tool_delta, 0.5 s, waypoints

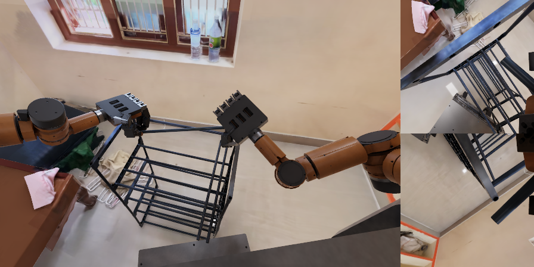R 112 572 526, 12 90 41, 0 41 -91, 10, tips -96 -82 140, -85 -100 143, -55 -105 134, -37 -90 43, -19 -109 35. L -256 627 542, 10 97 -20, 8 20 98, 10, tips -97 82 141, -86 101 141, -55 105 133, -37 90 43, -18 109 36. Base. Head -8 50. Camera 947, 0 76 64, 100 0 0

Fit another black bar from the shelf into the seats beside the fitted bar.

R461547499507498521498t500500500i500499500m500500500r500500499l500500500 L532516479492514516498t501499501i500500500m499501499r500500500l500500500 B500500500
